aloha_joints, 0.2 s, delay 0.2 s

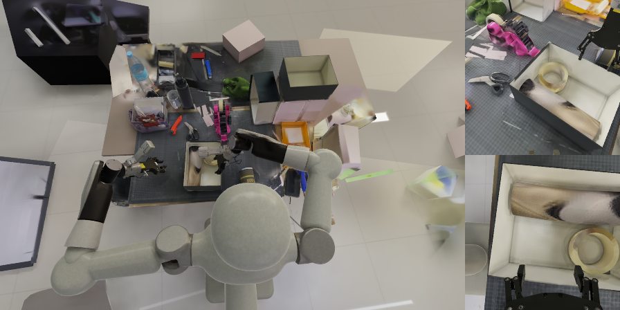R joints 94 17 -100 -84 61 46 39, 390 111 156, -6 45 -89, 100 9 -2, 69. L joints -57 98 62 -103 -53 25 -57, 378 374 216, 38 -52 -76, -81 -59 1, 25. Camera 31 46 1199, 37 -2 -93, -2 -100 1
[-0.996, 1.713, 1.078, -1.790, -0.923, 0.438, -1.001, 0.37, 1.645, 0.291, -1.753, -1.460, 1.057, 0.800, 0.683, 1.00]

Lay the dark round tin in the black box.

[-0.996, 1.713, 1.078, -1.790, -0.923, 0.438, -1.001, 0.37, 1.843, 0.292, -1.959, -1.564, 0.705, 0.456, 0.942, 1.00]
